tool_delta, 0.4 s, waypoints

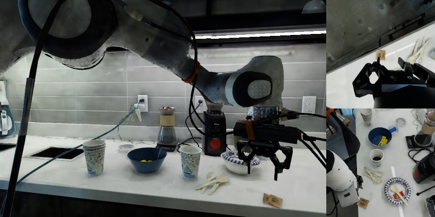R 305 254 487, 8 99 7, -80 3 59, 66. Camera 347, 0 10 99, 100 0 0

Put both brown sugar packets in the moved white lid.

R486472530497498507499
